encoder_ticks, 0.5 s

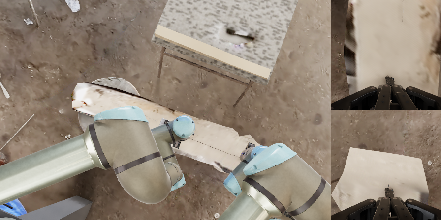R joints 69 1 93 -184 -90 -112, 509 -333 404, -1 0 -100, -100 -3 1, 0. L joints 44 1 79 -171 -91 42, 504 -51 407, 0 0 -100, 100 4 0, 0. Camera 362 -41 1922, 14 6 -99, 37 -93 0
2829,2063,3101,-50,1025,771,0,2545,2064,2945,107,1017,2531,0

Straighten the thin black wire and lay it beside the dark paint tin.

2829,2057,3107,-51,1025,771,0,2545,2057,2952,107,1016,2531,0
